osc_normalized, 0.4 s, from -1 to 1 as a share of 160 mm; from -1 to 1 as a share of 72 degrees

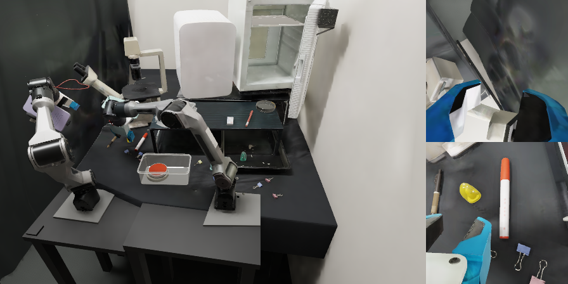R 298 195 76, 61 11 -78, -12 -96 -23, 42. L 309 410 245, 75 32 -58, 7 84 55, 43. Camera -714 -240 786, 81 2 -58, 3 -100 1

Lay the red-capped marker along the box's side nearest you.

[0.003, 0.003, -0.005, -0.004, 0.002, 0.001, 0.38, 0.006, 0.000, -0.013, -0.003, 0.003, 0.002, 0.38]
